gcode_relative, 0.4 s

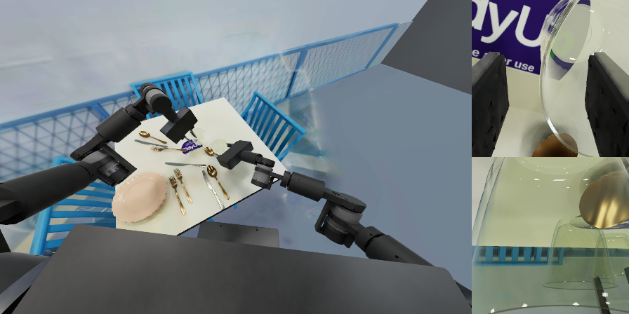R 572 125 48, 51 68 -53, -79 61 0, 86. L 616 296 75, 21 -14 -97, 82 -51 25, 31. Base. Head 6 54. Camera 152 8 609, 56 6 -82, 10 -99 0

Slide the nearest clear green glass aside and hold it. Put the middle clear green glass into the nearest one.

T1 G91 G1 X2.4 Y3.5 Z-2.3 A0.1 B0.1 C0.0 S85.5
T2 G91 G1 X0.0 Y0.0 Z0.0 A0.0 B0.0 C0.0 S31.6
